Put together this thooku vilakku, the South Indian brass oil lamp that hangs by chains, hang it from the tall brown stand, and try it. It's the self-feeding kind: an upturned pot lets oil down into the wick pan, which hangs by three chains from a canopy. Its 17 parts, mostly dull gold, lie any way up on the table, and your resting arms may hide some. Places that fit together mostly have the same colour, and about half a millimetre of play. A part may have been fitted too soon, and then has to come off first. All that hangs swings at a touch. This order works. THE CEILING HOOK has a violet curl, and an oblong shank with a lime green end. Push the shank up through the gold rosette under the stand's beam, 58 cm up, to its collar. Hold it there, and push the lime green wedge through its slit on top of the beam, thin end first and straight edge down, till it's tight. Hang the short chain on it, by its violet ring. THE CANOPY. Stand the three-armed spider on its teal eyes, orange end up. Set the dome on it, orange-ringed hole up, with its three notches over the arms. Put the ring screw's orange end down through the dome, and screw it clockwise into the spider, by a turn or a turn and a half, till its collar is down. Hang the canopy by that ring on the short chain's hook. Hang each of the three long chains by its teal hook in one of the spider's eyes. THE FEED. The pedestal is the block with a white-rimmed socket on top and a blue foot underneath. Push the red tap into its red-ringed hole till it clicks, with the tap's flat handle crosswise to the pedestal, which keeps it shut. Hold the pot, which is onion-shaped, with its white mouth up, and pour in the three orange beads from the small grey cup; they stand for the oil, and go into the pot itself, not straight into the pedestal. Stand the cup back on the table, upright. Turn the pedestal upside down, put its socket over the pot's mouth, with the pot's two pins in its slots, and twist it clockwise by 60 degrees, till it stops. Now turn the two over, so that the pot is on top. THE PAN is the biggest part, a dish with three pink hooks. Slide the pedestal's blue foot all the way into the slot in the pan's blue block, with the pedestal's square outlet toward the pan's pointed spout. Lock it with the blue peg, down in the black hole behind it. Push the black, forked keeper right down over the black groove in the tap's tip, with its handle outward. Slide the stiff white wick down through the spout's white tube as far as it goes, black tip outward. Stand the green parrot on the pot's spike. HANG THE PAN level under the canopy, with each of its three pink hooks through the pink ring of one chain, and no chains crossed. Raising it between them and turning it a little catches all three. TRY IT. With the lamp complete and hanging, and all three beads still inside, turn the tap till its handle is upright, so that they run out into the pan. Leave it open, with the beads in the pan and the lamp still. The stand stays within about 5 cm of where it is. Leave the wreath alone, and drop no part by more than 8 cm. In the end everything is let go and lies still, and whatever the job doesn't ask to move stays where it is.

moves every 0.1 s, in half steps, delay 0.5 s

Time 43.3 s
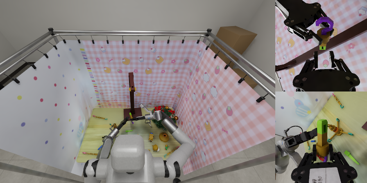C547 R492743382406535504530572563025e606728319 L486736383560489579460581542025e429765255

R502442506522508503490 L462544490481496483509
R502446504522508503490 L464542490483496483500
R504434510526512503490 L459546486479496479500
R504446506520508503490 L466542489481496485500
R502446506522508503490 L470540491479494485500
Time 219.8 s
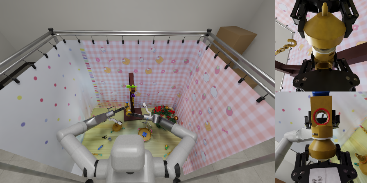C547 R486726387402483511492581558057e605712328 L487715400591475533500580560036e388693321

R498498504498496508490 L502498500502506492490e502536500
R496500504498498506490 L500500498500506492490
R498498502500496506490 L500498498500504494490
R498496502500496506490 L502498498502504494490
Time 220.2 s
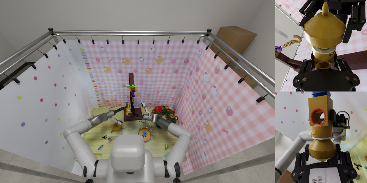C547 R486726387405470501475580554057e599717332 L487716400590462522517577561036e394699327

R498496504 L502498498502504496490
R500500500500500500490 L500500500500500500490
R500500500 L500500500
hold
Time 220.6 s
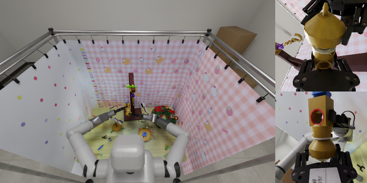C547 R486727388406465498470580553057e596719333 L487716401589458519523576561036e395704328

hold
hold
R500498500500500500514
R500498500500500500512
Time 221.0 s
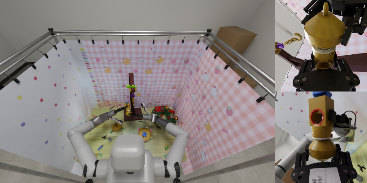C547 R486727388406465498469579552057e595719334 L486717401588457518524575561036e396705328

R500498500500500500509
hold
hold
hold
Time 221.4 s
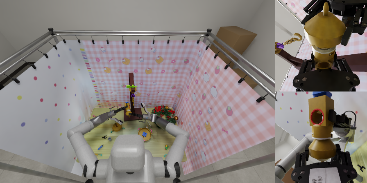C547 R486727388406465498469579552058e595719334 L486717401588457518524575561036e396705328

hold
R516508501
R530512501
R534518502
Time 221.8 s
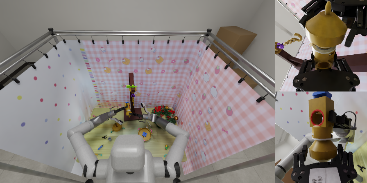C547 R486727388407465498469579552067e595719334 L487717401588457518524575561036e396705328

R518512499
R514510499
R514510499
R516512501e504516490
R514512501e505518488
R514506503
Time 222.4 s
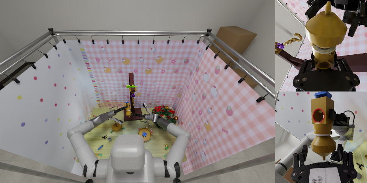C547 R491728389407464498469579553067e597719332 L487716401588457518524575561036e396705328

R514506501
R514506501
R510506500
R504506500
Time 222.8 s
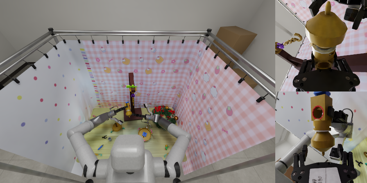C547 R493730388406465497469579553067e598720331 L487716401588457518524575561036e396705328

R500504498e500510496
Re500510496
hold
hold
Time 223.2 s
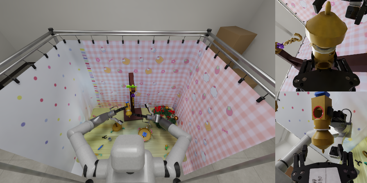C547 R496730389407465498469579553067e599721330 L487716401588457518524575561036e396705328

hold
hold
hold
R491516486512494491461
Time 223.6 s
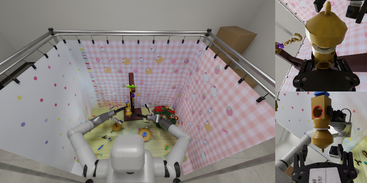C547 R496731389406465498469579553067e599722330 L487716401588457518524575561036e396705328

R481534469523488481461
R476536465527486479473
R470536463527484479491 Le496518494
R470536463527484479500 L494520498495504512490e489512487
R472536463529484479500 L484544499489506524490
R472536463529484477500 L482552501489508532490
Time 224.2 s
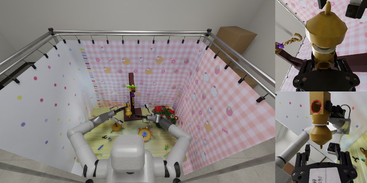C547 R496734386405470494472578556046e599722330 L487716401588457518524575561036e396705328

R470534463527484477500 L484548499489508532490
R470534461527484479500 L484548499489508532490
R470536461529484479500 L484550499489508532490
R472536459529484477500 L484550499489508532490e496494496
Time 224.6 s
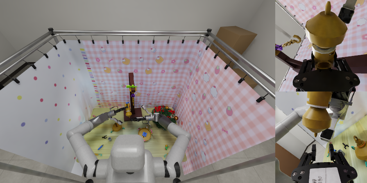C547 R491743379403488479477569568029e597719332 L486719400591462517522578559036e395706327

R472534459527484477500 L486550499489508532490e498496498
R472534459527482479500 L484546501489506530490
R470536459527482479500 L484550499489508532490
R470534459527484479500 L486550497489510532490
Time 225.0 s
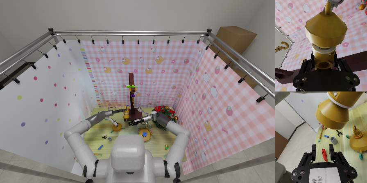C547 R487751372405510469480558579029e596715335 L483730400598484513507586550036e393702326

R472536459529484477500 L486550497489510532490
R474536459529482477500 L492530500495504520490
R472534457527482477500 L498510502500500506490
R472536457527482477500
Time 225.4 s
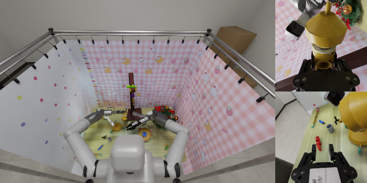C547 R482760364412532464480544588029e594710337 L480740399599507507490590542036e394700327

R472536457527482479500
R474536457527482479500 L500504500
R474538457527482477500 L500504500
R474534459525484479500
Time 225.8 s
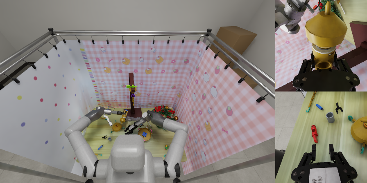C547 R478768357423554464477529593029e591705340 L478747399597524502477590537036e396697329

R478528465521486483500
R483522471517488487500
R489512481510492492500
R491510484508494494500
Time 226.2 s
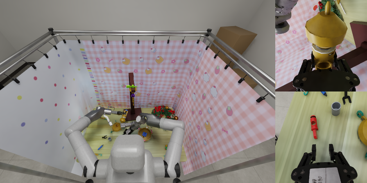C547 R473776350437572469471515594029e584701343 L478747399597523502478590537036e396697329

R491514488510494492500 Le496510496
R489512481508492492500 Le496512496
R491510486508494494500
R493510488508496494500
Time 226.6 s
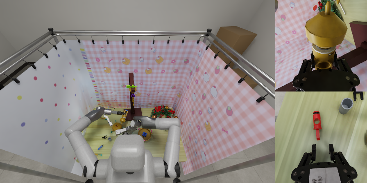C547 R470782345448582476465505593029e577698346 L478748399597524502477590537036e396697329

R493510488506494494500
R493508488506494494500
R492508490506496494500
R494504492
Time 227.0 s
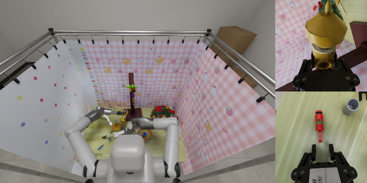C547 R469784343453586479462502592029e573698347 L478748399597524502477590537036e395698328

R496502494
hold
hold
hold
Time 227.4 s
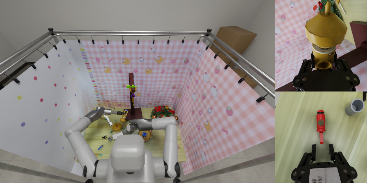C547 R468786342456588482460499592029e570697348 L478748399597524502477590537036e395698328

hold
hold
hold
hold
R492514498498500498493
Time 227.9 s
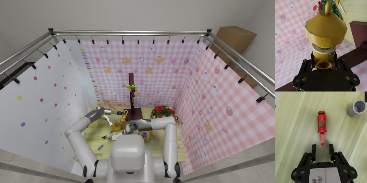C547 R467786341457589482459498591029e569697348 L478748399597524502477590537036e395699328

R484530495496498498493
R482536489496498498495
R484534489
R484532491
R486532491
R492520494
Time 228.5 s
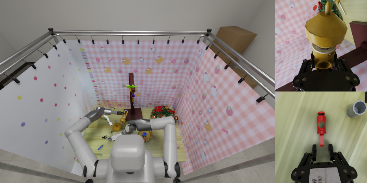C547 R466788341458589482459499591025e567698348 L478748399597524502477590537036e395699328

R496506494
R498500498500500500477
R498500498498500500477
R498500498498500500488
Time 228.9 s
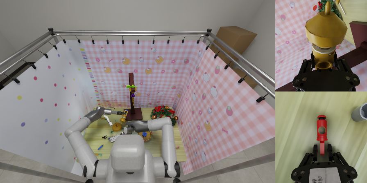C547 R463794339459589481458500591022e563702349 L478748399597524502477590537036e395699328

R498500498500500500492
R500500498500500500492
R500500498500500500492
R500464500
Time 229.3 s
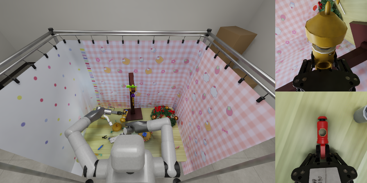C547 R462796339459589481458500591010e561703349 L478748399597524502477590537036e395699328

R500430500
R498444508
R502480510
R506498506
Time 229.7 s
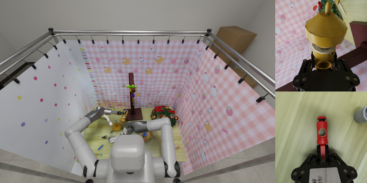C547 R462796339459589481458500591008e561703349 L478748399597524502477590537036e395699328

R504498508
R504500508
R504500506
R504500506
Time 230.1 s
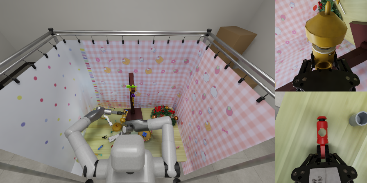C547 R462787338459589480458500591008e562699349 L478748399597524502477590537036e395699328

R502500504
hold
hold
hold
R519494523498512506492 L498502500
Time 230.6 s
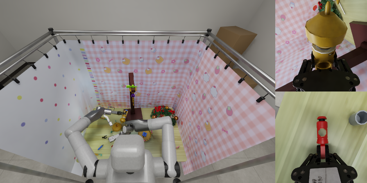C547 R462787338459589481458500591008e563698349 L478748399597524502477590537036e395699328

R538490546495522514492
R542490548495522514492 L498500498
R542488544497520512492
R542482546499518514492
R546482552501518514492
R530488535500512508492
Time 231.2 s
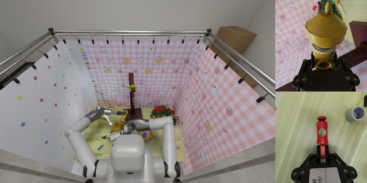C547 R464787342456588483463500593008e567699348 L478748399597524502477590537036e395699328

R529486533504510506492
R534480544508510508492
R544476556510512508492
R530482539506508506492
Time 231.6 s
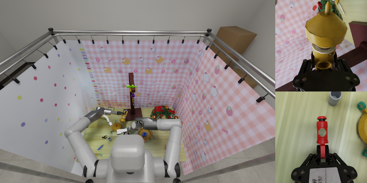C547 R473784352445583489476498597009e582700344 L478748399597524502477590537036e395699328

R526482537508508506492
R532478547510508506492
R539474560512512507492
R528482543508508506492
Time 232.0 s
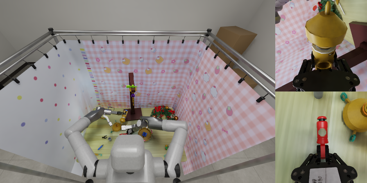C547 R481781361440580496484493599008e590699340 L478748399597524502477590537036e395699328

R522478541510510506492
R526470551512514509492
R529464559514516511492
R520478539510512506492
